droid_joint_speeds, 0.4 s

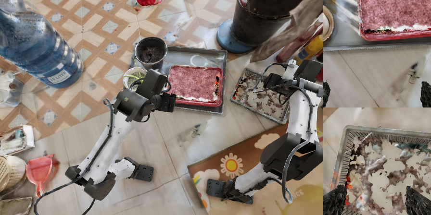R joints -18 115 100 -43 -13 -1, 498 -349 156, 56 5 -83, -18 -97 -19, 62. L joints -21 79 90 -72 -2 -19, 297 122 264, 44 -13 -89, -6 -99 11, 92. Camera 51 19 891, 32 14 -94, 19 -98 -9

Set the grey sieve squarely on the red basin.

[-0.24, 0.08, 0.12, -0.02, -0.08, -0.11, 0.40, -0.05, -0.11, 0.03, -0.13, -0.05, -0.03, 0.04]
